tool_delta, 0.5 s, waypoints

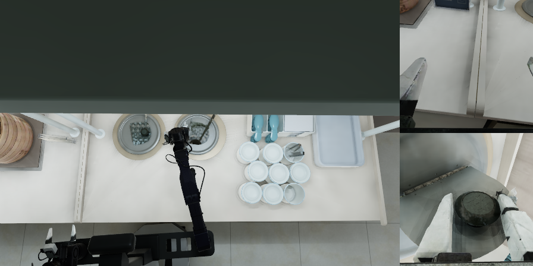R -68 1376 308, 18 70 70, 5 -71 70, 44. L -657 1302 -193, -10 16 98, 99 -1 11, 101. Camera 1618, 0 98 20, 100 0 0

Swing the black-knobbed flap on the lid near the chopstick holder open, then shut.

R464503499500530533490
